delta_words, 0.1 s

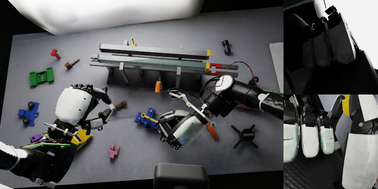R -20 798 139, -34 94 2, 44 14 89, 13, tips 49 91 66, 50 54 71, 23 76 8, 36 74 -7, 49 74 -22. L -166 668 169, 87 46 15, -1 -30 95, 13, tips 27 -98 62, 26 -59 64, 13 -81 3, 28 -79 -10, 44 -78 -23. Camera 852, -10 95 29, 99 11 0

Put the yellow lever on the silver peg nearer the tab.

R right 2 down 5 away 2 tipaway 4 ccw 2 tipright 1 close 13t500500500i500500500 L right 0 open 6t500500500i500499500
